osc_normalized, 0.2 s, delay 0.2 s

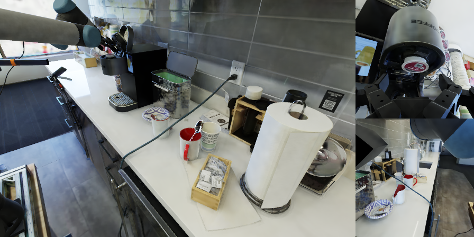R 623 435 333, 64 30 -71, -42 91 0, 84. Camera 228 -579 545, 57 63 -54, 75 -66 2

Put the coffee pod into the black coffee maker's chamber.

[-0.009, -0.013, 0.012, 0.000, 0.000, 0.000, -1.00]
